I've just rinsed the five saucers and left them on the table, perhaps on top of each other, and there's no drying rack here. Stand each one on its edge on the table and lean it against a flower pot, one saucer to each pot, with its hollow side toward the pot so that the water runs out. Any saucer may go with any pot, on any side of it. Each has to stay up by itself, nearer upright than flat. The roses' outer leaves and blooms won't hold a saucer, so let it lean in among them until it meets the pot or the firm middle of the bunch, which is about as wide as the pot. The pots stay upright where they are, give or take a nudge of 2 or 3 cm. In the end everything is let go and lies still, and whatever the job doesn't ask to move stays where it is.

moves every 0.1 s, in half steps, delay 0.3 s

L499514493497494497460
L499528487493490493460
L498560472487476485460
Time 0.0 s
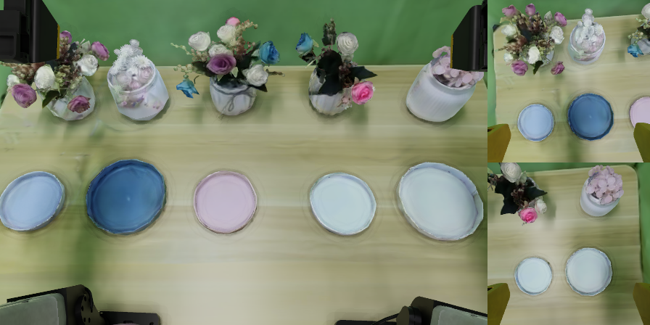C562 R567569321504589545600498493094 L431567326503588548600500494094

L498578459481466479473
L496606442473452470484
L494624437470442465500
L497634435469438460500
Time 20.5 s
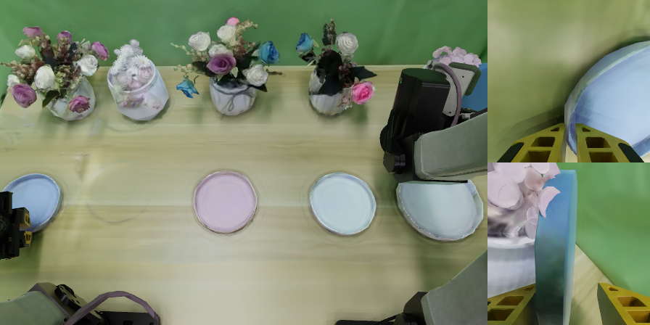C562 R593625344581533547558455432040 L401641296498597526486474596005

R497500497 L500496500
R493496495 L500492500
R482484492 L504480502501504499495
R471470492 L507466505503508497495
R455442489510502502500 L519452515512522495495
R445424488514504503500 L525440531520534495495
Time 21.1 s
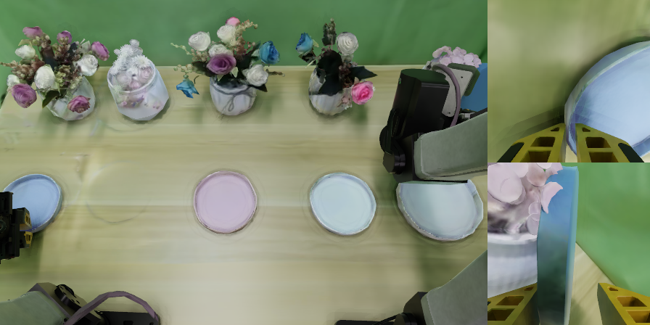C562 R592626343581535547559452434040 L402641296499597525486475596005

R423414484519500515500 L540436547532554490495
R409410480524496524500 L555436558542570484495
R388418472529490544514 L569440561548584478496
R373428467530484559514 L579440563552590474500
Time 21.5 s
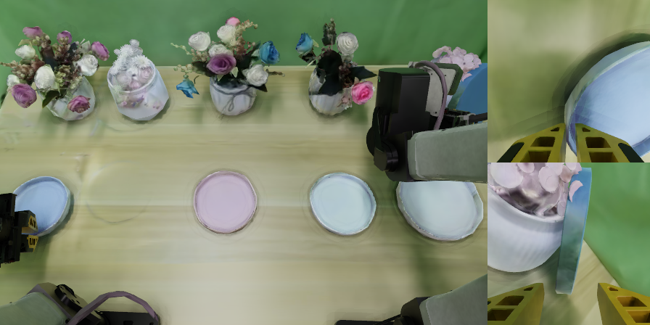C562 R583622340579539547561448440040 L407638294507597524492477597005

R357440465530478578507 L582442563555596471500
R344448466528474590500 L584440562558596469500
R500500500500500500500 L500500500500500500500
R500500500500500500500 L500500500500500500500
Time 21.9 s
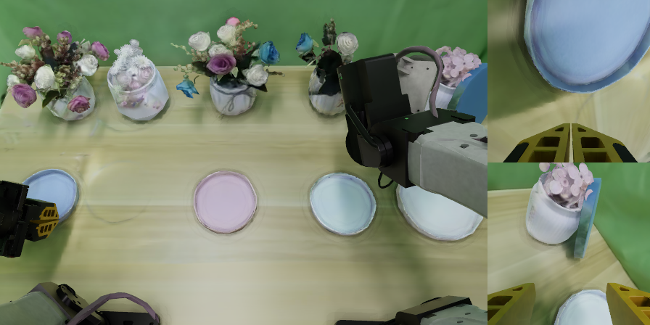C562 R562611331563553556577462449053 L421631301537588530527459587000

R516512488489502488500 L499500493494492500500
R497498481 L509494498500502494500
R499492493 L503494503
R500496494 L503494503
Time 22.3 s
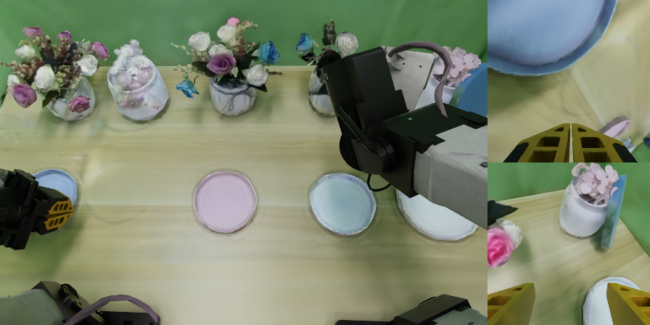C562 R556610330556558559582470452054 L425630301545585528535455582000

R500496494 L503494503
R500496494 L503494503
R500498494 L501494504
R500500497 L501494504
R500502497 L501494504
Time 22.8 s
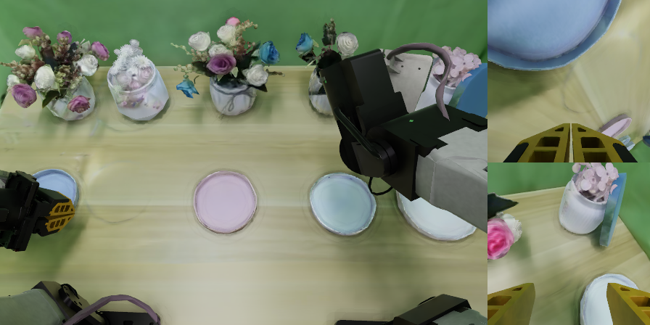C562 R556609330555558560583470452054 L425630301545585527535455582000

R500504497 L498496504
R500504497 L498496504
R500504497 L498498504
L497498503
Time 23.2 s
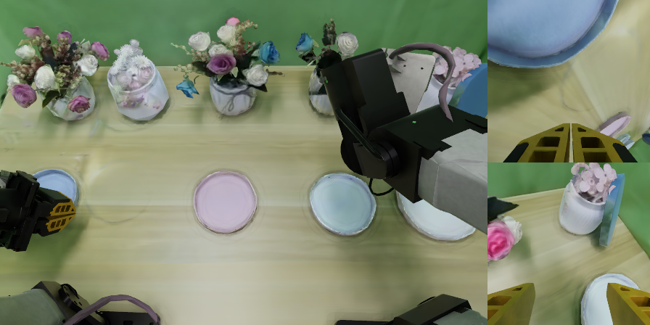C562 R555608330555558560583472452054 L426630301546584528535454582000

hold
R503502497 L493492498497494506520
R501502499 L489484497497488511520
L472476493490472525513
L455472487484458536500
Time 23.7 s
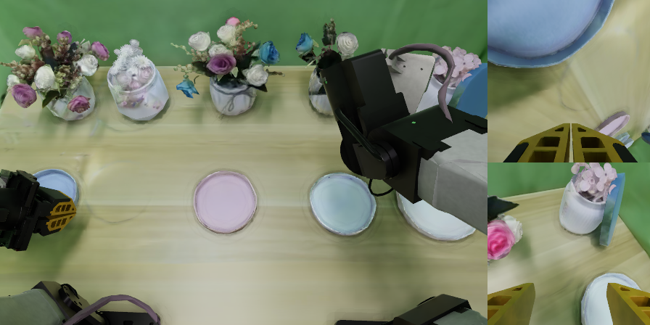C562 R555608329555558560583472452054 L426630302546584528535454581006

L437480479478448541500
L425486474477442543500
L418498472477450534500
L411506473482458530500
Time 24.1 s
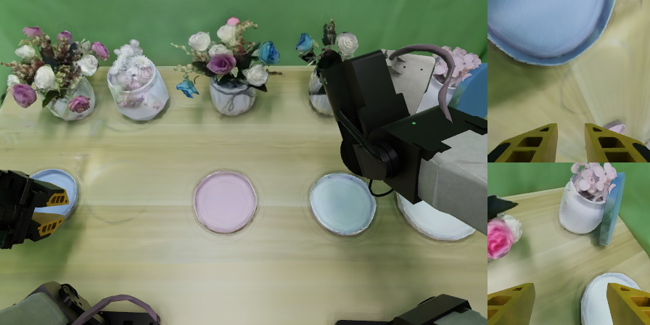C562 R555608329555558560583472452054 L423626301533589532530458586019

L419508476486472521500
L430508480489482515500
L447504486494492511500
L459502491495498510500
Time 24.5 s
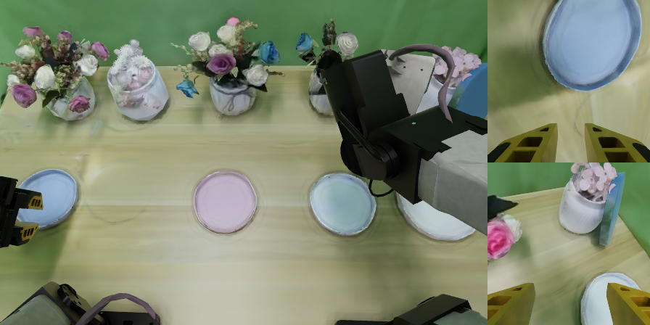C562 R555608329555558560583472452054 L413626297513595529516469594019

L471498494497500508500
L475498496497500508500
L479496498498498510500
L482496498497498508500
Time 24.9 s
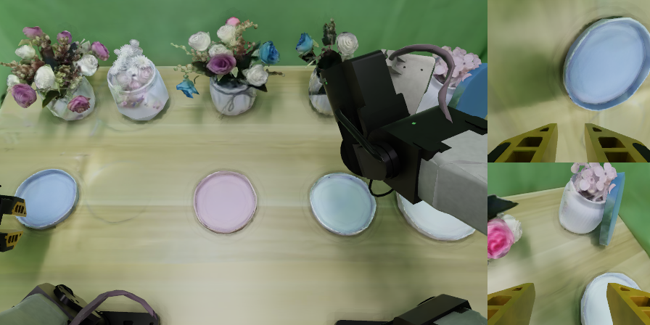C562 R555608329555558560583472452054 L407627295511596527512472595019

L482496498497498508500
L482496498497498508500
L485498498498498507500
L489500497
L494500497
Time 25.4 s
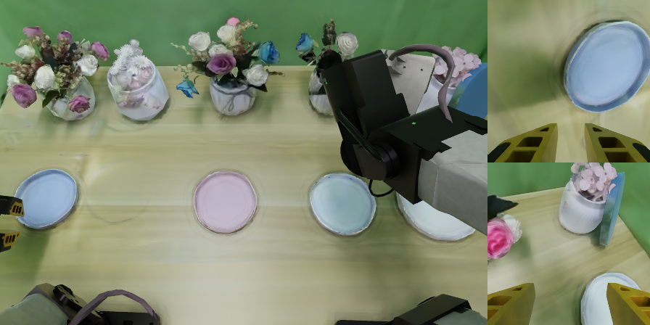C562 R555608329555558560583472452054 L406627295510596527512472595019

hold
hold
hold
L498506504
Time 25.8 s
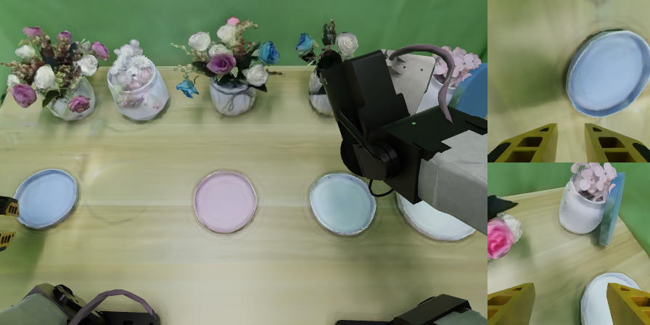C562 R555608329555558560583472452054 L405627295507596527512473595019

L498514504
L501532507497500500500
L505550506
L515568502493498493500
L530580497491498490500
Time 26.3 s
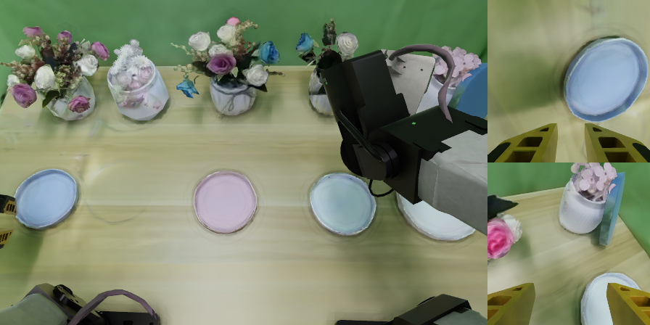C562 R555608329555558560583472452054 L402627297504596529513471595019

L533572494492496488500
L533560492492496488500
L532546487492496488500
L532536487492498488500
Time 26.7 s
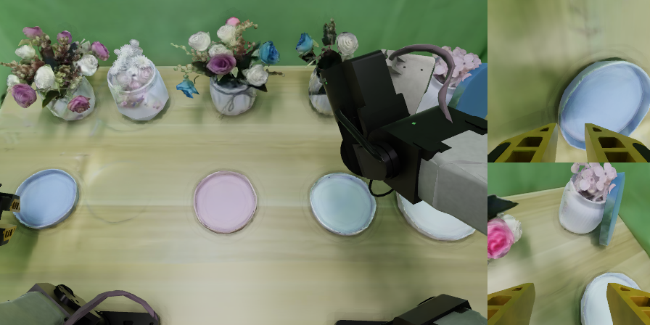C562 R555608329555558560583472452054 L400635300502596529514471595019

L530528486493498490500
L530524486492500491500
L530522486492500491500
L530522486493498490500
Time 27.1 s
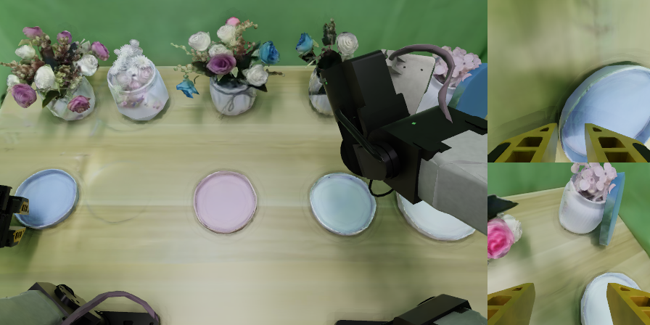C562 R555608329555558560583472452054 L400638300502596529513471595019

L529522484495498491500
L523518487496498493500
L513510494
L504502499
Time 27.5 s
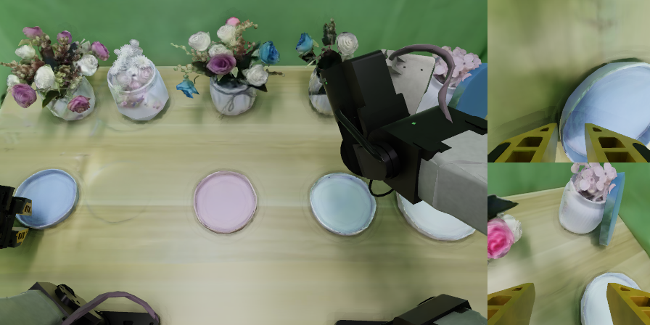C562 R555608329555558560583472452054 L402640299504596527512473595019

hold
hold
hold
hold
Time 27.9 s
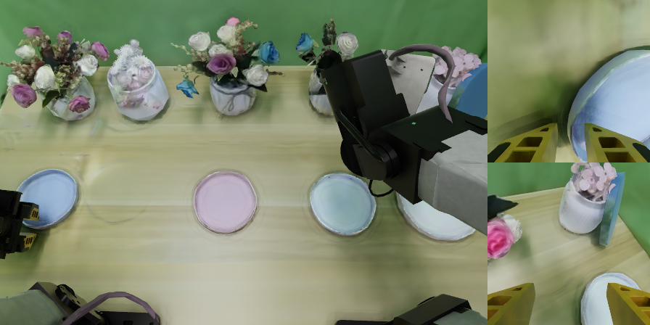C562 R555608329555558560583472452054 L404641298506596526511474596019

hold
R492498497501498504500 L499498501500500500481
R483496494500496508500 L499498501500500500481
R460492485502490520500 L499498501500500500495
R437480484507486531500
R413468482512484546500 L500496500
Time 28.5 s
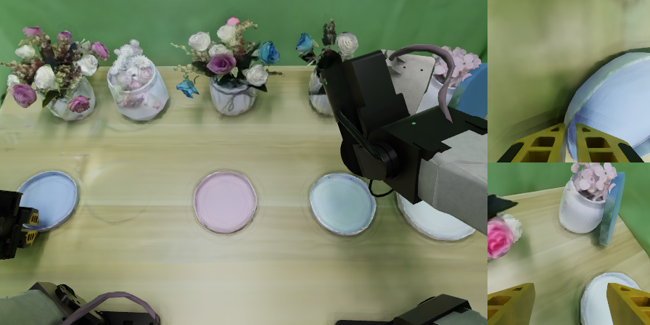C562 R556609328555559559583470453054 L404641299506596527511473596002

R400460480513482556500 L500492500
R389454482514482563500 L504478502500504500498
R383448482515482567500 L505466506501508499498
R383450479513480567500 L518452516510522493498
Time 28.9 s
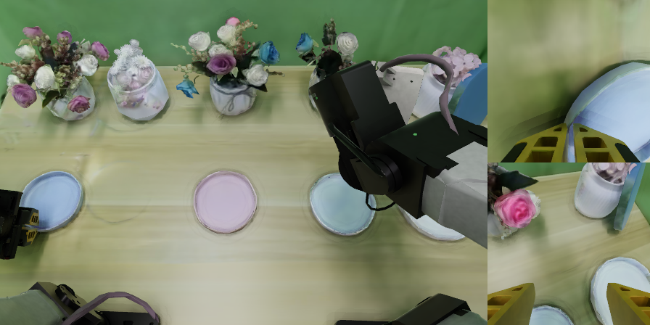C562 R546610323541567562590481461054 L404641299506596527511473596002

R385450475510480567500 L524438532520534492498
R385450472508478568500 L544434549533554486498
R382448472507478570500 L562434559542568478498
R382448469505478568500 L578438562548580470498
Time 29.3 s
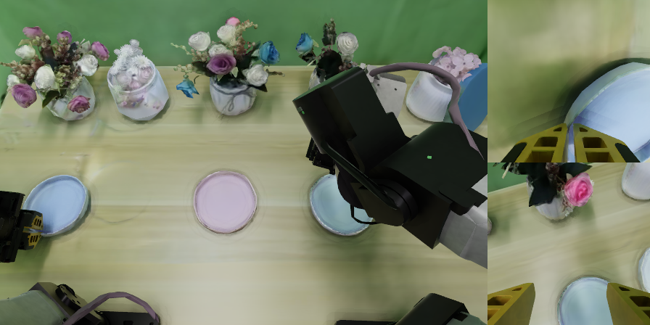C562 R530606319513572568595509472054 L409638296514596522515476596002

R384454465503478565500 L585440563551586464499
R389458461501478564500 L589442565554590461499
R394466458500478559500 L589438565558590460499
R403476456496480549500 L589438565560588459499
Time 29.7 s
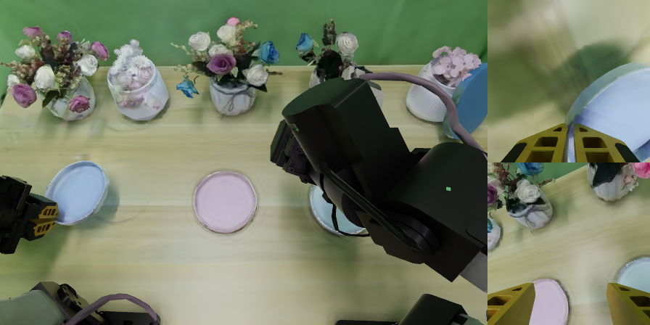C562 R512599315482569570590540484054 L422631301539589525540459582002

R409478456495482542500 L589438565561586458499
R417480459494488529500 L588440563561580458499
R424486464493492520500 L588440563561576458499
R435484473495498513500 L585442561555562463499
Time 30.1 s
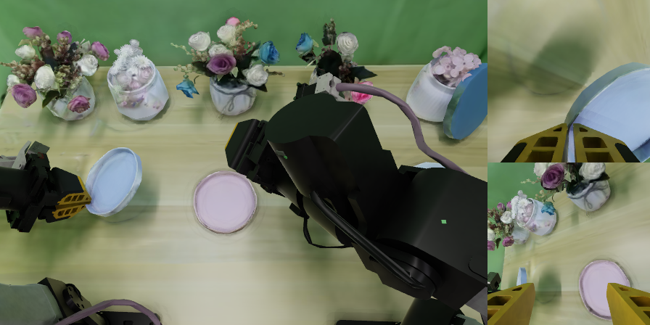C562 R496593309456558569577563496054 L438624307569571513558435549002

R444466483501504513500 L582446560550548468499
R456450494505506514500 L577448554539528475499
R467448500506506516500 L571452551528514480499
R480454505505506514500 L557458545518504484499
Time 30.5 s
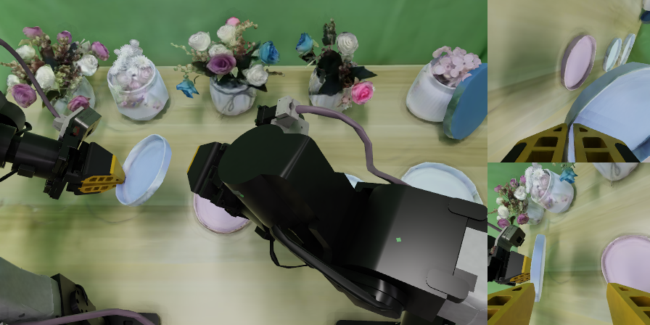C562 R485597303451560563576565497054 L453617312583556495556418512002

R484458504505504512500 L546460542510496488499
R484460504505504512500 L530464535508492490499
R486462502505502512500 L518466529508492490499
R486462502504502510500 L510466526509492492499
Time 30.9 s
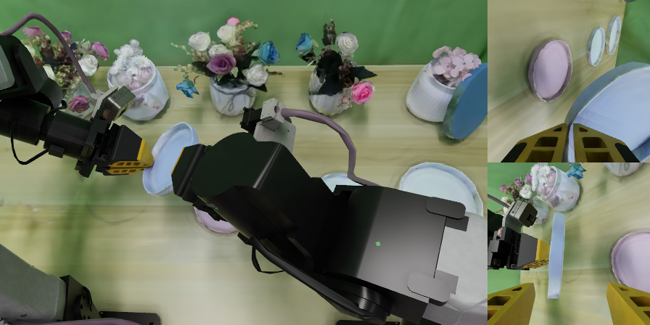C562 R483595302451559564575566496054 L462614315584553491553415500002

R486462502504502510500 L507468526512494492499
R489468502504502510500 L506470524512494492499
R496486501 L506470524513496491499
R499494501 L507470523513496491499
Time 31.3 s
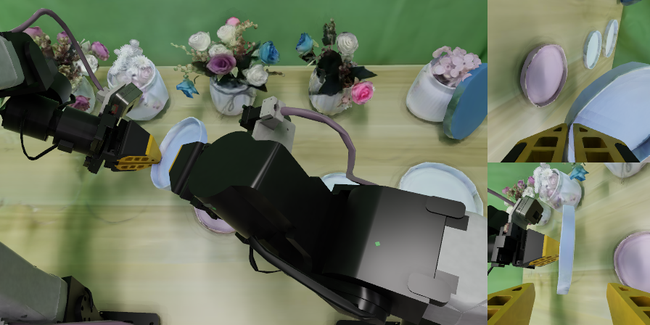C562 R482592303450557565573568496054 L464614317585552491552415503002

L506474519512496492499
L504484510507498496499
L503492506
hold
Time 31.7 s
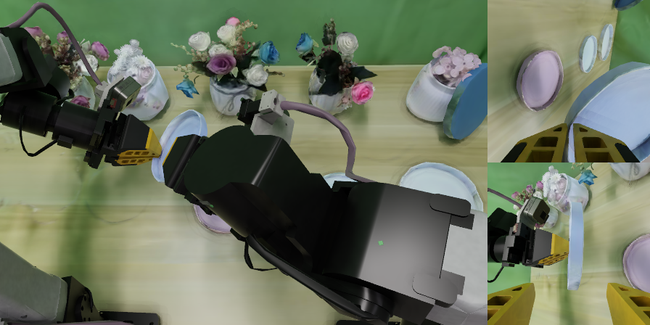C562 R481591303449556566572570496054 L465611319586550494550413500002

hold
hold
hold
R494504503499500499500
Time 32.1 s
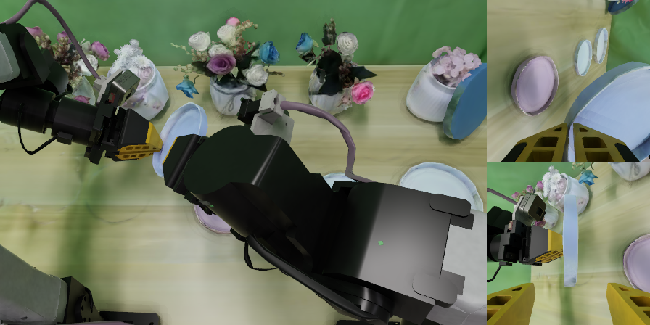C562 R481591303449555566571570496054 L465610320587549495549413499002

R490510504
R478522512499500496500
R472536520496502493500
R471542524496502493500
R475542529496502493500
R486530523
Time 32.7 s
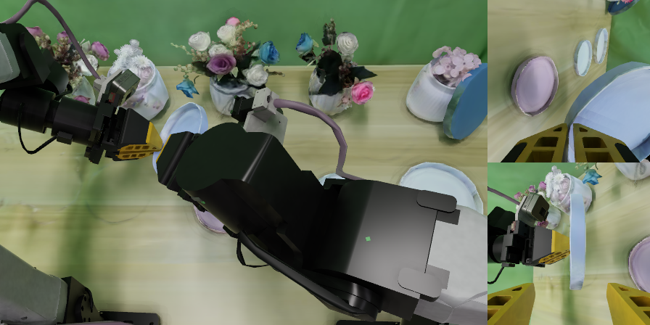C562 R478592305449555566571570496054 L465610320587549495549413499002

R492524518
R499514514
R501510510
R502510509
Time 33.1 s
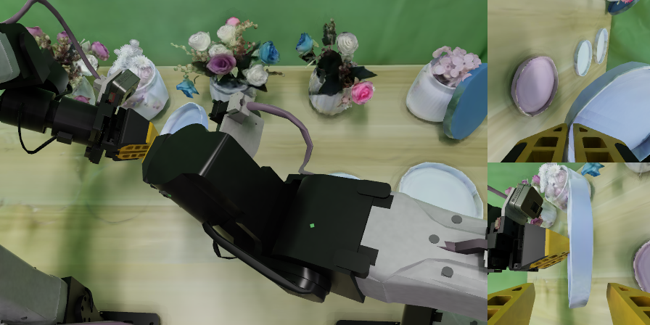C562 R474597307451557566573569495054 L465610320587549495549413499002

R502510509
R504510507
R504510507
R501508504
R500506503
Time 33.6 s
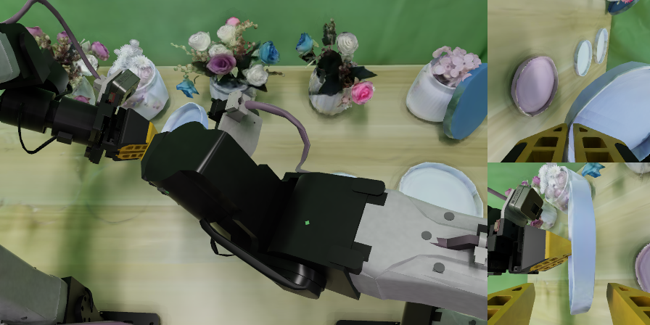C562 R473597308451557566572569495054 L465610320587549495549413499002

R500504500
hold
hold
R501500501500500500460
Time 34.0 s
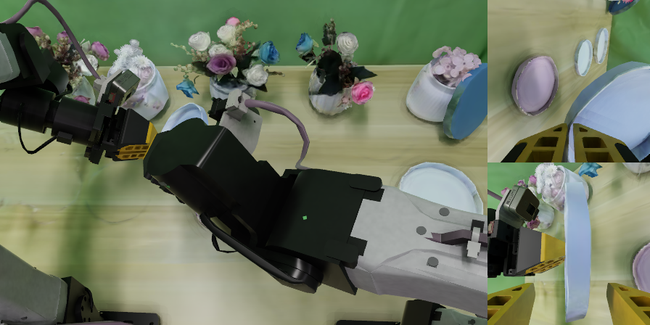C562 R474598308451558565573568495054 L465610320587549495549413499002

R501500501500500500460
R500500500500500500468
R497498497501500501485
R497498497503498500488 L499504496
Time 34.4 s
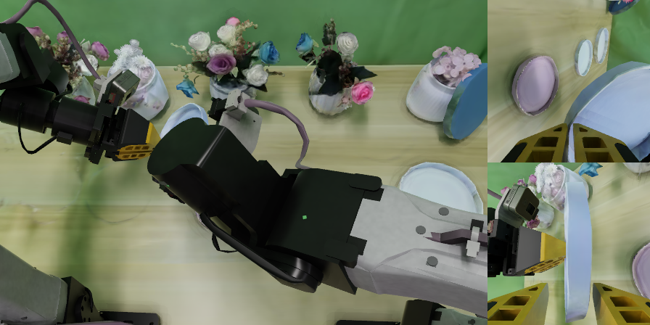C562 R474599309452559565574567494015 L465610320587549496549413499002

R499498499503498500488 L499504496
R499498499503498500488 L499504496
L499504496
L499504496
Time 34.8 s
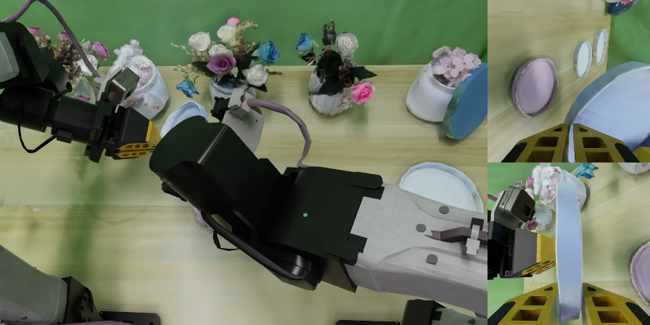C562 R474598309452558566573568493013 L465609320587549496549413498002

L499504496
L499504496
L500504494
L500504494
L500504494
L500504494
L500504494499502501519
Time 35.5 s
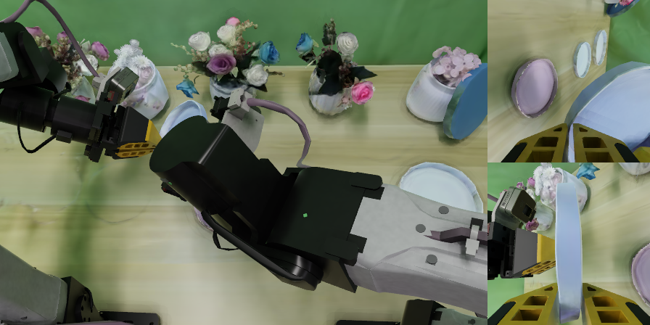C562 R474598309452558566573568494013 L465609320587549497549413498002

L499504496499502501519
R502504496 L489496497500500500513
R503506494 L482486501
R507506496496504498490 L476474506511490501500
R511506498496504498490 L468466516522480507500
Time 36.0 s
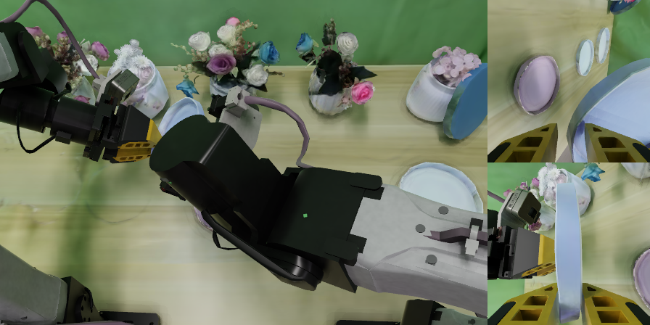C562 R474597309451557566574568497013 L465610319586550494550414500020

R534504502499508487490 L481452515536462513500
R554502505501512477490 L494446505539448516500
R584496515509516462490 L512444489533436513500
R605486523518520451490 L523450484524428508500
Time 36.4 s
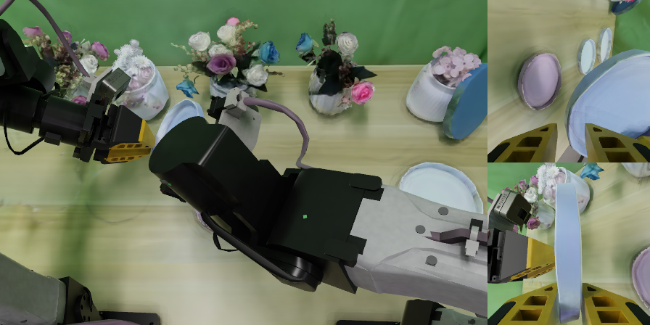C562 R475599308452559565576565496013 L461606320583555506555417491020

R620474531524522443490 L534456475508432500500
R631468540528526439490 L531464477497436494500
R637470546531526436490 L520474490489448494500
R637474546531526433490 L511482498486458494500
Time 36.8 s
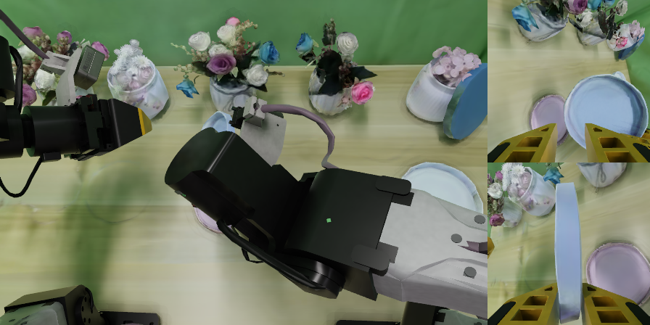C562 R487602307469568567589546494013 L464596319571555544568430479020

R639490549527526429490 L503488506487468495500
R644510548525528423490 L498488510493478495500
R649532545522528417490 L494484511497484497500
R647536545521526416490 L495484510500490497500
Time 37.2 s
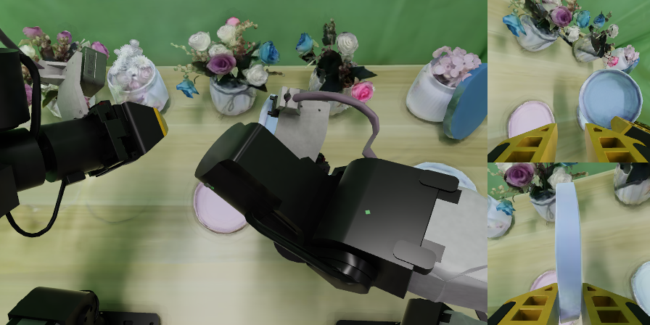C562 R508599313500563578598514489013 L470590315560555558571430492020

R643534540518524419490 L500482508502494496500
R639532533512522421490 L501480507
R628532524503516432490 L503480506
R617532518496514439490 L503480506
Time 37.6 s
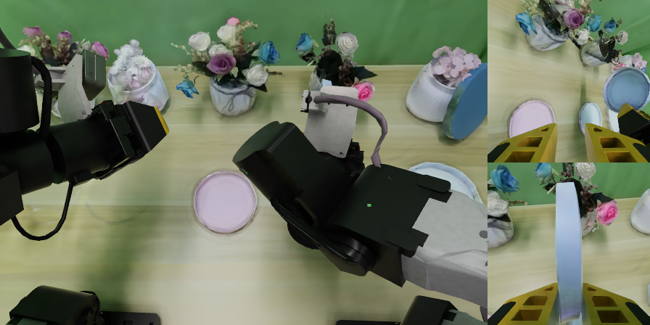C562 R528605322528547584596485476013 L469591316556557560572430498020

R595534519489508456490 L503480506
R577540522485504465490 L501484504
R554550532481500476490 L501490504
R538556541481496482490 L501494501
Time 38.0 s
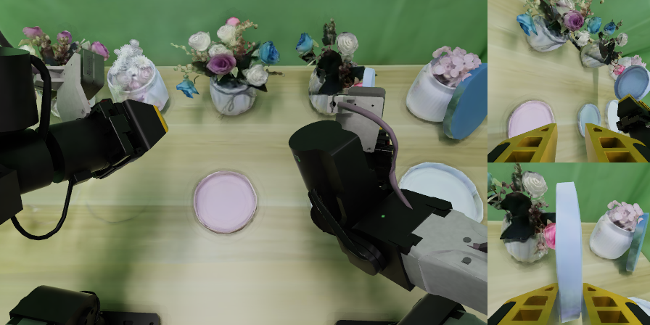C562 R543608327543532584589469466013 L469590316556556561571430499020

R528558548481496488490 L501496501
R525558551483496491490
R519550550487498495490
R515536552493498498490
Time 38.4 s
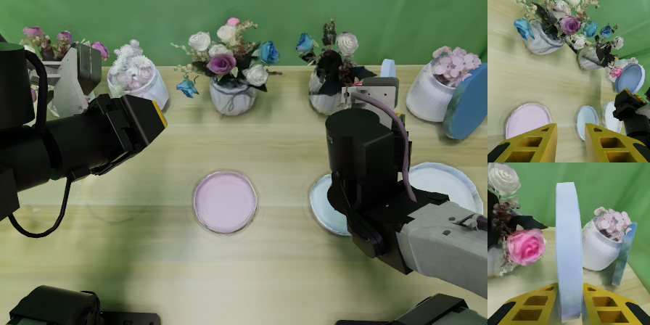C562 R552612335548529583584459465013 L469588316556555562571429498020

R512522546
R511514539
R509510524
R508504517
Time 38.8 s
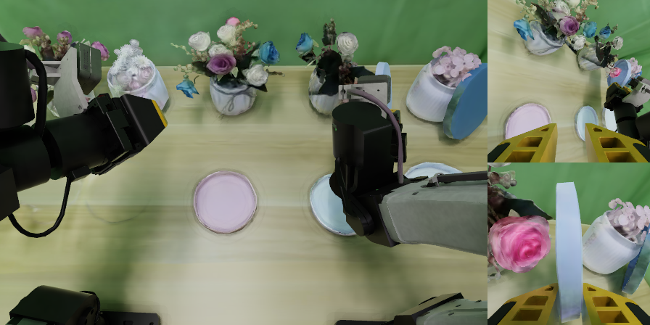C562 R554619341548531582584456468013 L469588316556555562571429498020

R506502513
R508502512
R509502510
R509502510
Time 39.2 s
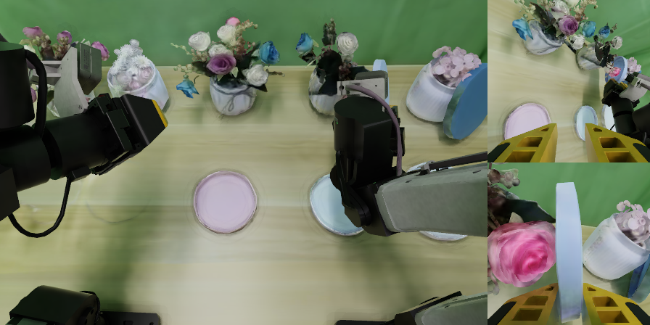C562 R554620344547532582584455470013 L470588316557555562570429498020

R507500507
R504502504
R501502501
hold
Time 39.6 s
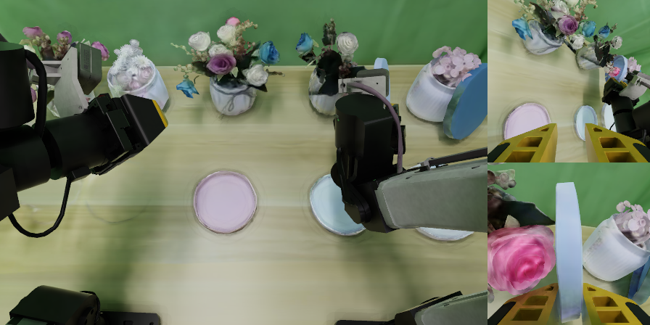C562 R555620345548532582584455469013 L470588316557555561570429498020

hold
hold
R501506504
R500512508
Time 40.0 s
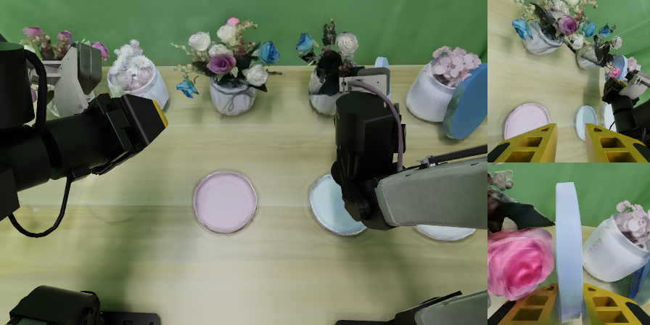C562 R555620345548532582584456468013 L470588316557555561570429498020

R499522517499498501490
R496528522
R492532527497496503490
R488534525
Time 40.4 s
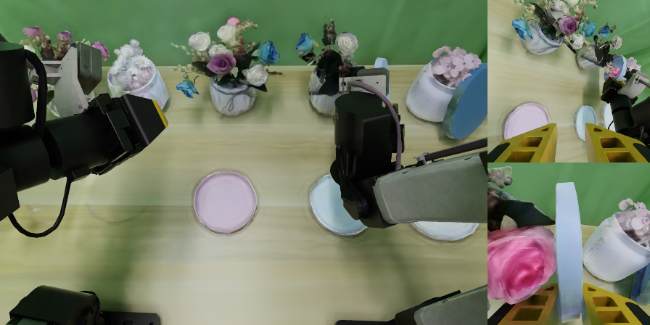C562 R555622347548533581584456468013 L470588316557555561570429498020

R485526519
R487518512
R488510505
R491506502
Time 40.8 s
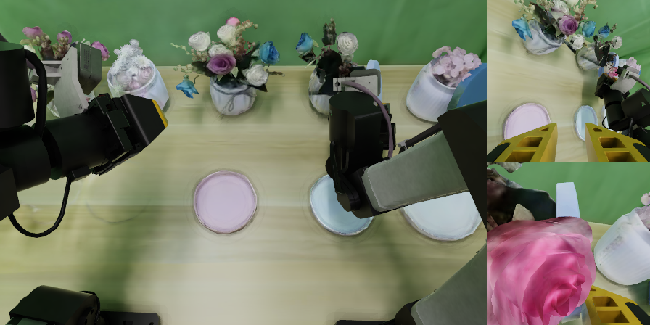C562 R554628351547535581585456470013 L470588316557555561570429498020

R493502501
R494500500
R493498498
R493498498
